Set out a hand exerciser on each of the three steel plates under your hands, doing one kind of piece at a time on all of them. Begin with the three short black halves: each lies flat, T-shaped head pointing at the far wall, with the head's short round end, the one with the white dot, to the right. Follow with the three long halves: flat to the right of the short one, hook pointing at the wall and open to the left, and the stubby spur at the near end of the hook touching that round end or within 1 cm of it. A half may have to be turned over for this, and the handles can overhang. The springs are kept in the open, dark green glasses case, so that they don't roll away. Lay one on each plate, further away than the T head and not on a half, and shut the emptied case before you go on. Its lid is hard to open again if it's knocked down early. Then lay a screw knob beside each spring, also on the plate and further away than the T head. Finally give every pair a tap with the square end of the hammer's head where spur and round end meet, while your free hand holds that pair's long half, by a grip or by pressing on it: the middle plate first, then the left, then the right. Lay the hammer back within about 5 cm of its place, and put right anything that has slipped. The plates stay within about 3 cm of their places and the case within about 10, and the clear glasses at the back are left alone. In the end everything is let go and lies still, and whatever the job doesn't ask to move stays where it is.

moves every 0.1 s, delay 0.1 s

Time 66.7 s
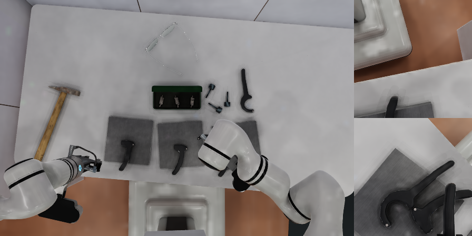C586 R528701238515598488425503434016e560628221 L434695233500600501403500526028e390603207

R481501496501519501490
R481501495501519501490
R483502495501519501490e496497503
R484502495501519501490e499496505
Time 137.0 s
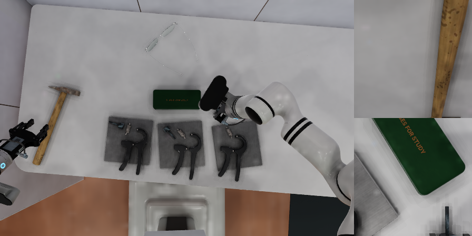C586 R533715275488599508553500585035e575608234 L392698261522577560406501534042e387611164

R499504500500500500490
R499502500500500500468
R499501500500500500473
R499500500500500500482
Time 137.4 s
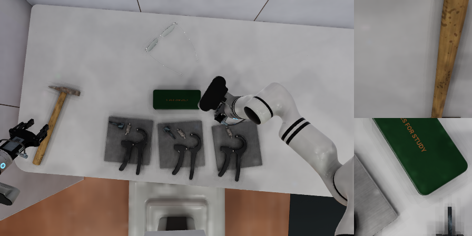C586 R533716275488599507553500585019e574609234 L392698261522577560406501534042e387611164

R499500500500500500482
R499500500500500500482
R499495500
R500489500
R501477501
R502468502
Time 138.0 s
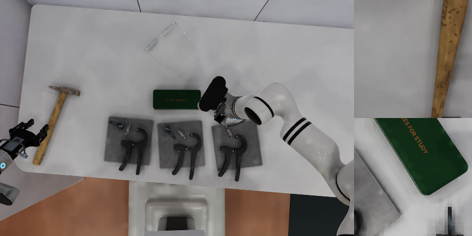C586 R533712274488599507554501584019e576607234 L392698261522577560406501534042e387611164

R503470503
R504477502
R503488501
R501495501
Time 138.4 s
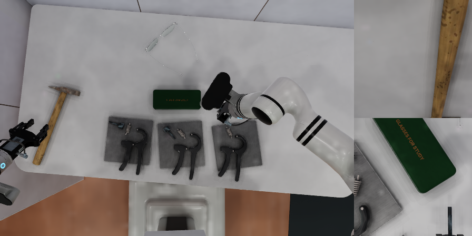C586 R533703274488599507554500584019e579602235 L392698261522577560406501534042e387611164

hold
hold
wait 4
R500500495500503501490
R501500489500507501490
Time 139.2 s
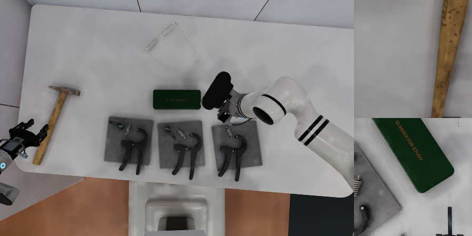C586 R533702274488599507554500584019e580601235 L392698261522577560406501534042e387611164

R504501479500512501490
R505501472501517502490
R505502468501518500490
R507502469500518499490
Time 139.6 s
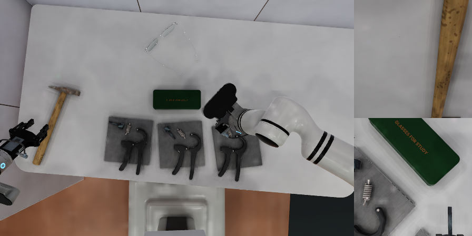C586 R533702263488599511573501568019e587602231 L392698261522577560406501534042e387611164

R505501469500518498490
R506502469500518497490
R503509475500513498490
R502517482499509500490
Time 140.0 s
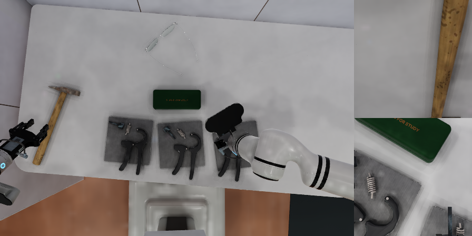C586 R534703252493599513587500550019e589604229 L392698261522577560406501534042e387611164

R502522490499504500490
R499524496
R498517499
R498510498
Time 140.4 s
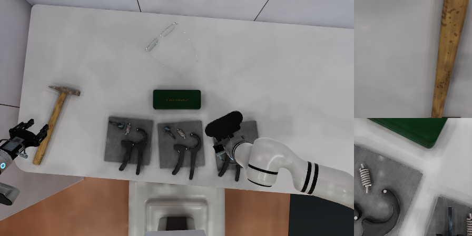C586 R535711249494599512589500545019e588610226 L392698261522577560406501534042e387611164

R499505499500500500514
R500503500500500500513
R500501500500500500511
hold
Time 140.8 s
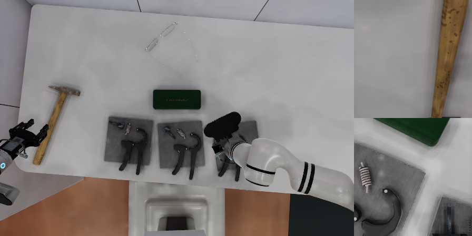C586 R535712249494599513589500545030e588611226 L392698261522577560406501534042e387611164

hold
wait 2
R500495500
R500490500
R500477500
